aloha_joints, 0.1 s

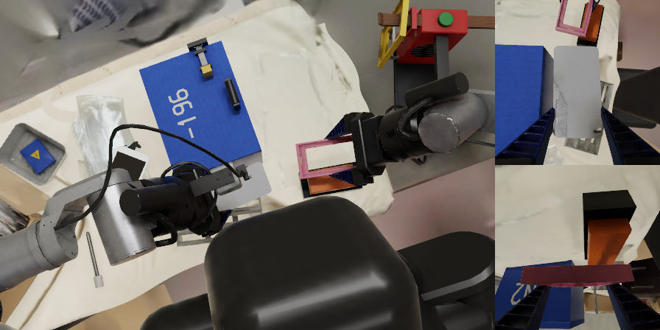R joints -42 -93 74 -120 -109 24 24, 253 -211 96, 12 49 -86, -98 18 -3, 73. L joints -50 61 -55 -138 66 64 90, 236 23 172, 4 -54 -84, -100 -8 0, 62. Camera 125 9 1110, 16 -5 -99, -30 -95 0
[-0.878, 1.060, -0.952, -2.415, 1.151, 1.123, 1.574, 0.60, -0.735, -1.617, 1.298, -2.095, -1.905, 0.421, 0.413, 0.71]

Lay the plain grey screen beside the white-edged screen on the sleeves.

[-0.813, 1.184, -0.907, -2.461, 1.172, 1.066, 1.575, 0.21, -0.868, -1.595, 1.336, -2.116, -1.666, 0.506, 0.732, 0.31]
